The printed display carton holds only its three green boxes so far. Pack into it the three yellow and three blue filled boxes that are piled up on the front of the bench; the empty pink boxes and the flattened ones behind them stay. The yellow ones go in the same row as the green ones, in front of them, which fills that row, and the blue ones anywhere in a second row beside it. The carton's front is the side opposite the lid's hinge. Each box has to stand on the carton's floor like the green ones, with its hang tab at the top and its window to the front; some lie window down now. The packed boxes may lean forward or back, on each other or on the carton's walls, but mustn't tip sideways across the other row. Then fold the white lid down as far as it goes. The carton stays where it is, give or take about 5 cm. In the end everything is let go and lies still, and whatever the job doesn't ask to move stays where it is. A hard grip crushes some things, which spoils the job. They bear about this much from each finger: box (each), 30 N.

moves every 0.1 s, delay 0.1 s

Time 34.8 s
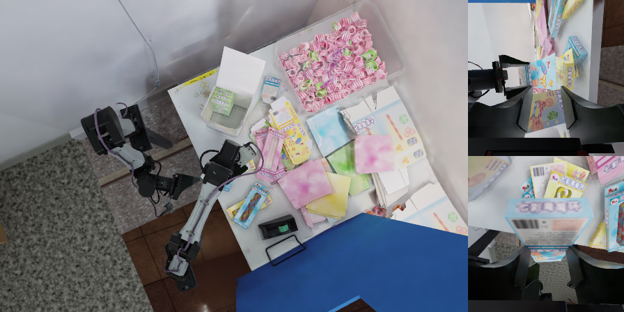C586 R494788258521596518560502420060 L465793244595522479477597499049

R500502499 L501481493493500495500
R500502499 L502481493493500495500
R500502499 L502482494493500495500
R500502499 L503485495495499496500
R500502499 L502488496496499497500
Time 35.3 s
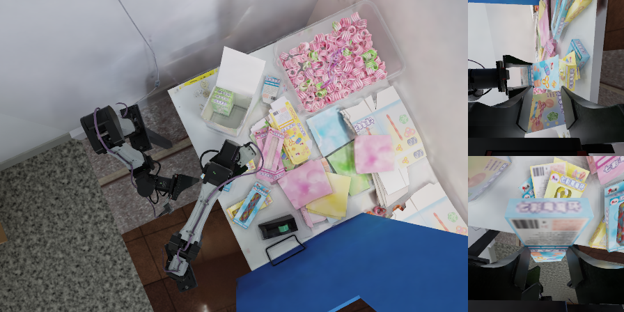C586 R494788258521596518560502420060 L465791244596520478479598496049

R500502499 L502492497498499498500
R500502499 L501495498
R500502499 L501498499
R499502499
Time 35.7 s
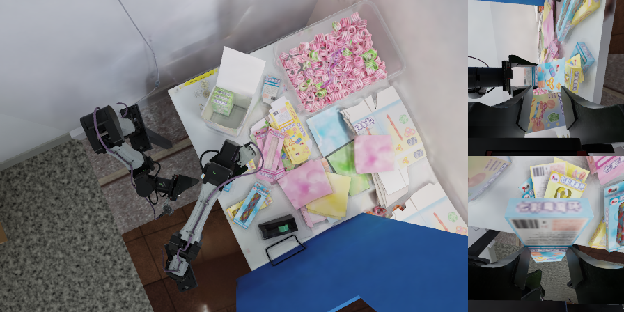C586 R494788258521596518560502420060 L466788243596516478481598492049

R499502499
hold
hold
hold
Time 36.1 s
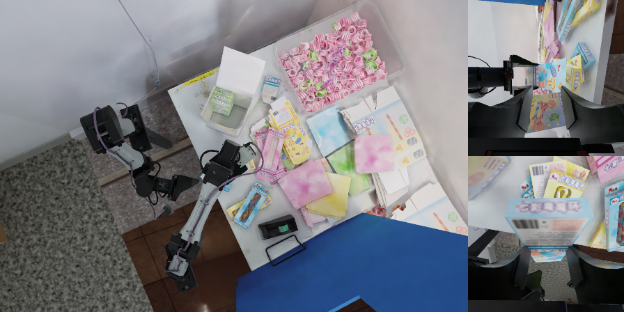C586 R494789258520596517560501420060 L466788242596516478482598492049

R500498492502500505490 L499502496505503498500
R501496484504500511490 L498503491508506496500
R500493477506501517490 L496505488514509494500
R502485477509503519490 L496510486518510494500
R499482485510502515490 L496511490516509495500
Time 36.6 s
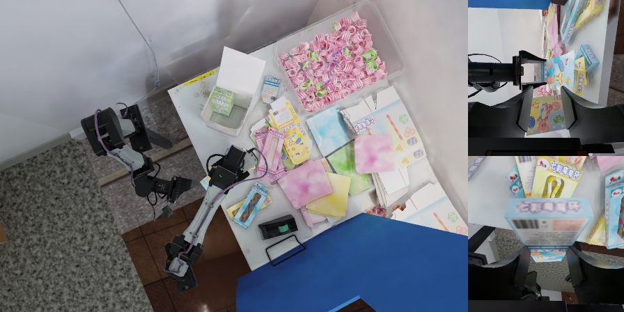C586 R495791251512598514557505418060 L466786240596513476486599498049

R494483490510500515490 L496511491516508496500
R492486492509499515490 L495511492515508496500
R491488492508499515490 L495513493516508497500
R492488490507500514490 L495514494514508498500
